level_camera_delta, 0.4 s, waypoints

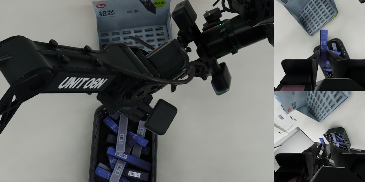R 73 664 351, -79 60 -11, 53 59 -61, 33. L -21 697 281, -8 96 29, 86 21 -46, 18. Camera 838, 1 92 40, 100 -1 0

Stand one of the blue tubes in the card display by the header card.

R489504495484499508499 L499493512509529505482
